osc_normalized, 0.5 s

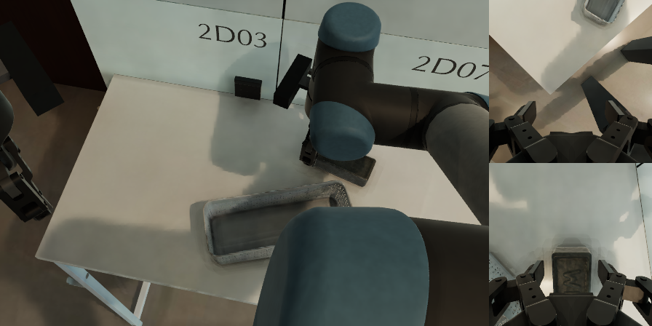R 608 -80 41, 0 0 -100, 96 -27 0, 66. L 334 248 299, 0 -2 -100, -67 -74 1, 85. Camera 160 -35 754, 47 10 -88, 20 -98 0

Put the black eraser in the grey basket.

[0.002, 0.000, -0.036, 0.000, 0.000, 0.000, -0.55, 0.000, 0.000, 0.000, 0.000, 0.000, 0.000, -1.00]
